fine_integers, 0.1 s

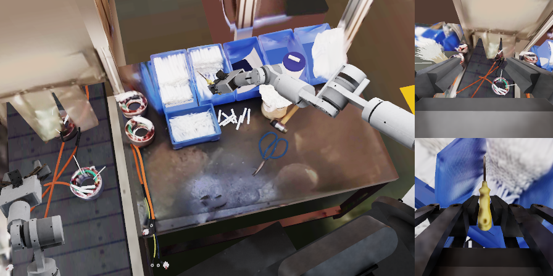R 852 -237 83, 54 17 -82, 31 -95 1, 19. L 700 478 379, 76 0 -65, -3 -100 -3, 74. Base. Camera 108 181 1506, 35 -18 -92, -46 -89 0
85157,-23728,8329,-28829,-4657,-8980,1892,70044,47817,37946,-28354,581,-13126,7420,0,0,0

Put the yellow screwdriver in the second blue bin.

85551,-23503,7654,-28771,-4618,-9080,0,70083,47813,38296,-28347,586,-13153,7420,0,0,0
